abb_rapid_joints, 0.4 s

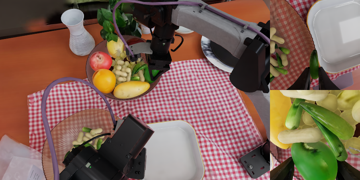R joints 21 140 134 -90 -20 -46, 395 -182 108, -22 29 -93, 88 -36 -32, 51. L joints -65 110 95 -58 1 -32, 181 6 149, 11 -27 -96, -56 -81 17, 10. Camera 117 25 698, 38 -19 -91, -45 -89 0
T_ROB_R: MoveAbsJ [21.4,140.0,134.1,-90.2,-20.4,-45.9], vmax, fine, tool0;
T_ROB_R: g_MoveTo 51.3;
T_ROB_L: MoveAbsJ [-64.9,110.0,94.8,-57.7,1.2,-31.8], vmax, fine, tool0;
T_ROB_L: g_MoveTo 10.4;

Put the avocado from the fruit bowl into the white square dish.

T_ROB_R: MoveAbsJ [21.4,141.8,135.1,-90.4,-20.2,-46.4], vmax, fine, tool0;
T_ROB_R: g_MoveTo 40.6;
T_ROB_L: MoveAbsJ [-69.0,113.1,95.8,-53.4,2.0,-13.1], vmax, fine, tool0;
T_ROB_L: g_MoveTo 5.0;
